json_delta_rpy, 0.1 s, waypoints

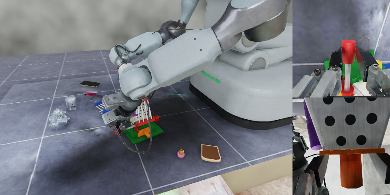R 435 87 194, -18 88 -43, -98 -20 -2, 63. L 562 136 99, 16 -42 -89, 20 -87 44, 20. Camera 642 747 584, -28 -83 -48, -95 31 0

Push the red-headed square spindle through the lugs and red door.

{"right": {"position": {"x": 0.2, "y": 0.5, "z": 0.5}, "rotation": {"roll": 0.5, "pitch": -0.8, "yaw": 0.3}}, "left": {"position": {"x": -13.8, "y": -2.8, "z": -2.4}, "rotation": {"roll": 0.2, "pitch": 0.1, "yaw": -0.3}, "grip": 0.13}}
